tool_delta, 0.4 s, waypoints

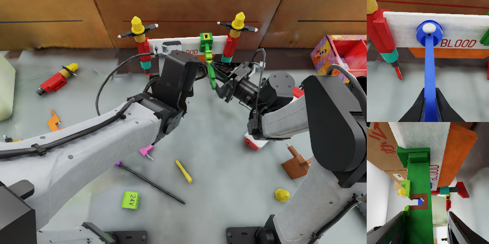R 89 416 367, -75 -2 66, -5 100 -3, 48. L -33 405 345, -6 50 87, 99 -4 9, 10. Camera 553, 0 90 43, 100 0 0

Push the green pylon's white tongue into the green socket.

R491494501503495496501 L500495500502500499490
